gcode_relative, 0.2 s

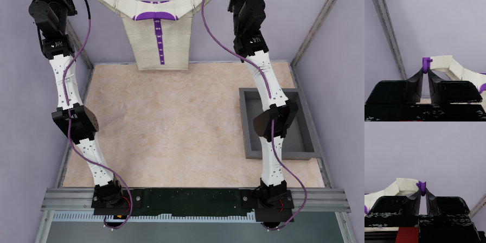R 617 -166 502, 94 2 33, 1 -100 2, 11. L 613 440 505, 94 1 33, 1 -100 0, 11. Camera -173 7 947, 50 3 -87, 1 -100 -3

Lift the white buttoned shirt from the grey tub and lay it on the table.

T1 G91 G1 X0.0 Y0.0 Z0.0 A0.0 B0.0 C0.0 S0.0
T2 G91 G1 X0.0 Y0.0 Z0.0 A0.0 B0.0 C0.0 S0.0
